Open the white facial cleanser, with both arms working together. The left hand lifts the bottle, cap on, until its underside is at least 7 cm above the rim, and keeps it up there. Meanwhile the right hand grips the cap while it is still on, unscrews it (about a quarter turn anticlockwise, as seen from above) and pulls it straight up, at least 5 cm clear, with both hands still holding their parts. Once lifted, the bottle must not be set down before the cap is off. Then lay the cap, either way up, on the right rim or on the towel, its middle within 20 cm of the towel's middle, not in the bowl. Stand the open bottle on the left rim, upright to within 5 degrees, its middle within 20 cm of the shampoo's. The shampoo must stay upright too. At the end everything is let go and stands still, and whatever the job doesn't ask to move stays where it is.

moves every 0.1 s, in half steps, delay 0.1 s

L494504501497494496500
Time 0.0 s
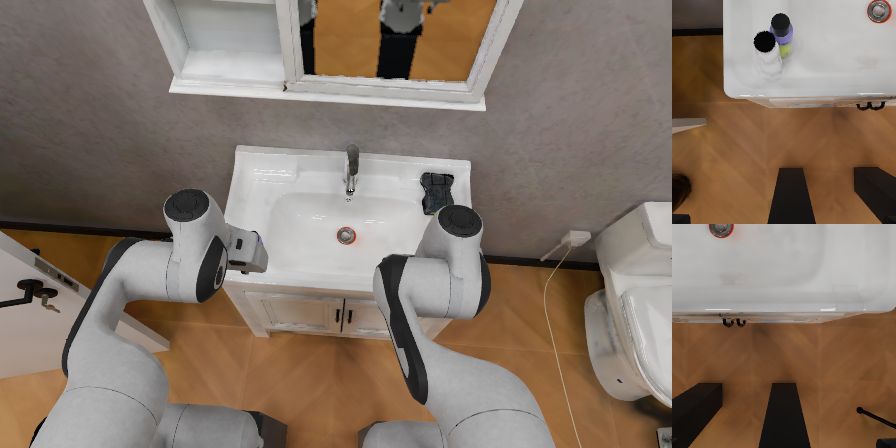C562 R548720327500600498600500493078e542632214 L439718336499600502600502491078e432633220

L490508503495486491500
L479518509491474479500
L472524514488464473500
L468530515486458470500
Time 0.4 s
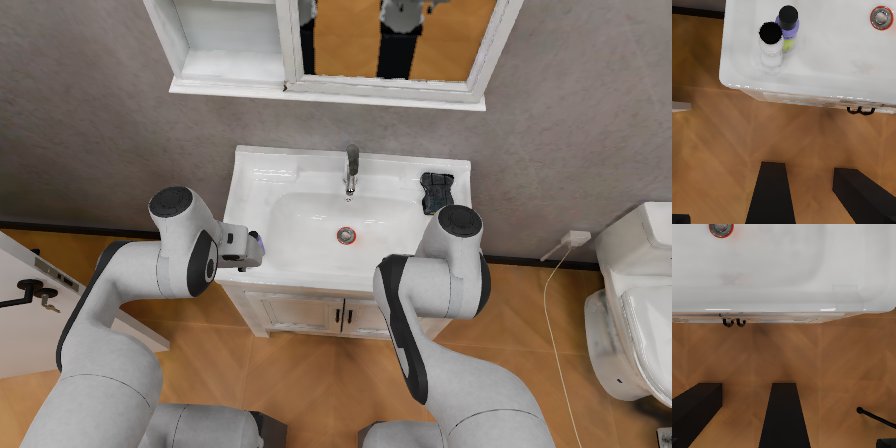C562 R548720327500600498600500493078e542632214 L437720336506600499600494502078e432632223

L472530516485458468500
L476530517485458468500
L472532518485456468500
L476534519485456468500
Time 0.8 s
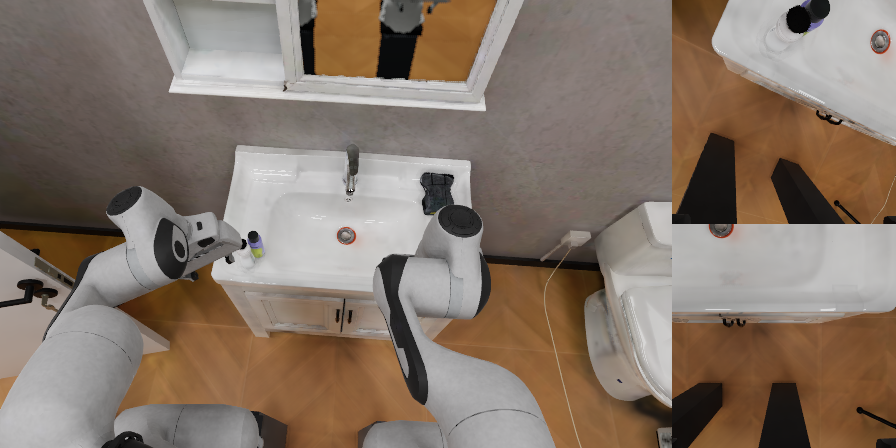C562 R548720327500600498600500493078e542632214 L430727340533594494587472540078e430628235

L478536519485458468500
L481536521485458468500
L481536521485458468500
L483538523485456468500
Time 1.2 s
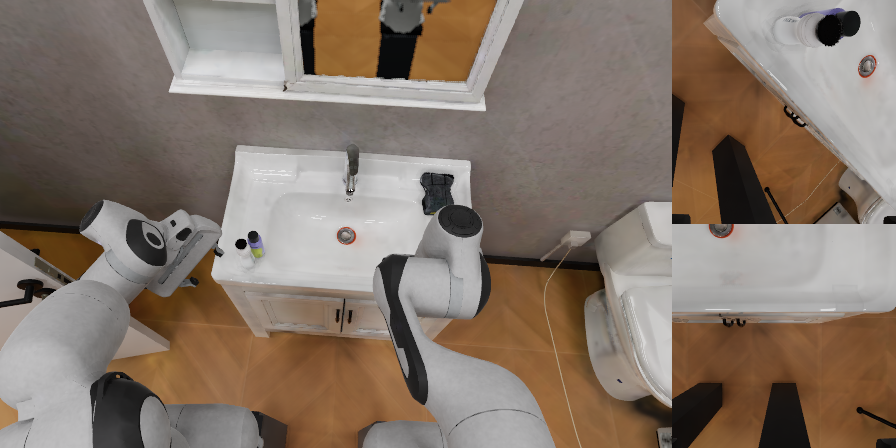C562 R548720327500600498600500493078e542632214 L425735343556583499561460569078e427626248

L485538522485456468500
L487540524485458468500
L487538522487458467500
L487540524487456467500
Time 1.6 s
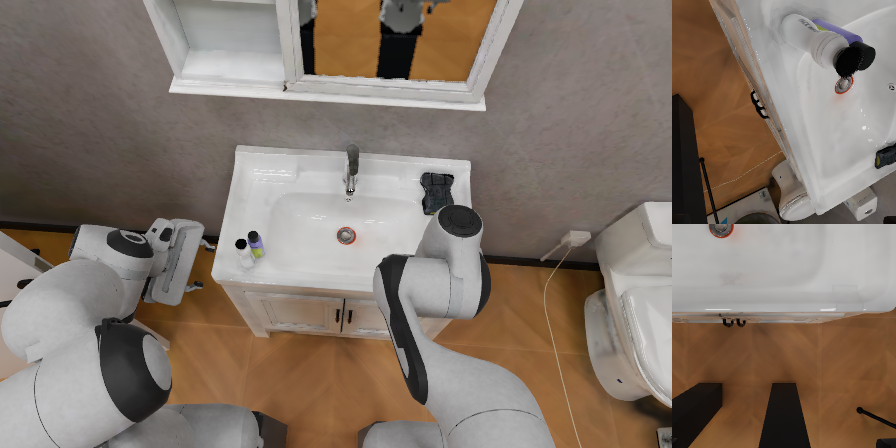C562 R548720327500600498600500493078e542632214 L423742347570570510529458586078e425627261

L489540524487456467500
L491542523485456468500
L491542525485458468500
L493542525488456469500
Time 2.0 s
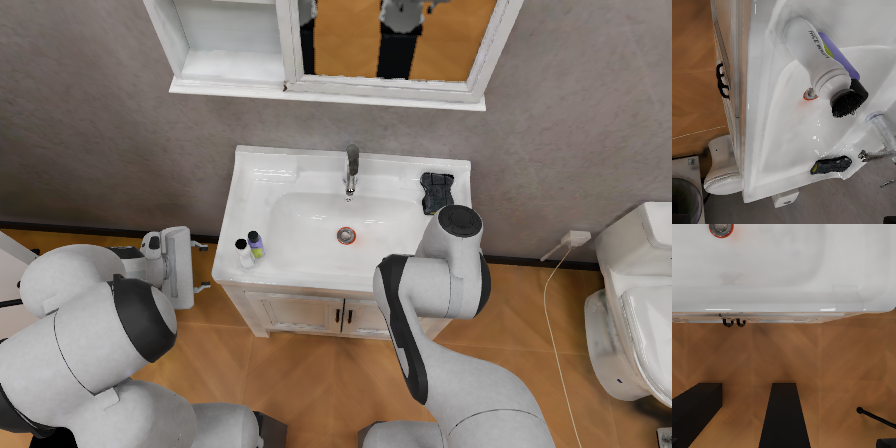C562 R548720327500600498600500493078e542632214 L420752352579552531484468593078e423630277

L491542525488456469500
L495542523488456469500
L497542523487458467500
L499538520488464473500
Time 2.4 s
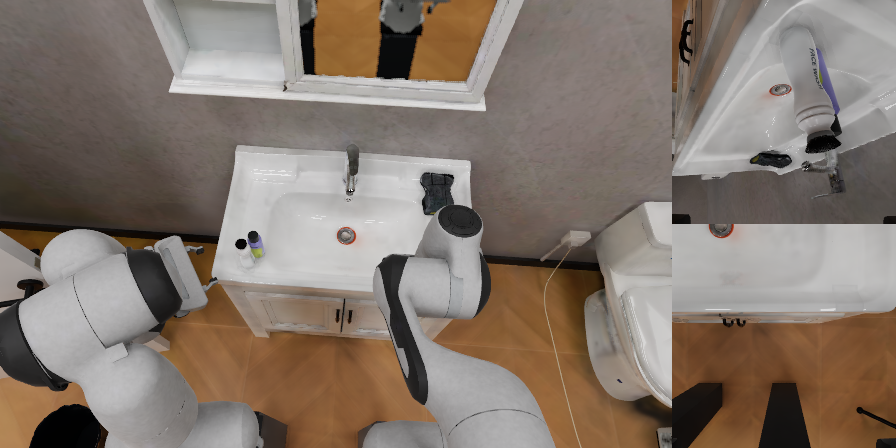C562 R548720327500600498600500493078e542632214 L418761357576538553449485585078e421636290

L498532518491470479500
L498518514494478485500
L499512508497486490500
L500504502497494496500
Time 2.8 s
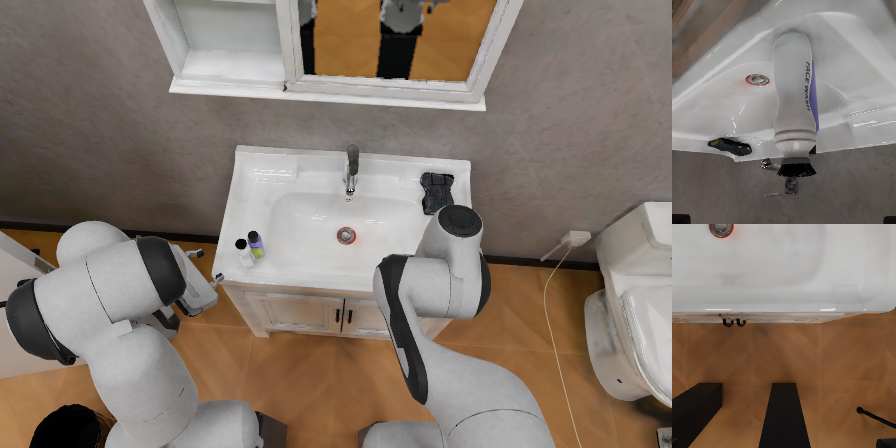C562 R548720327500600498600500493078e542632214 L418766360569531565432499573078e419640297

hold
hold
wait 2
L505516505500500500488
L508532511500500500488
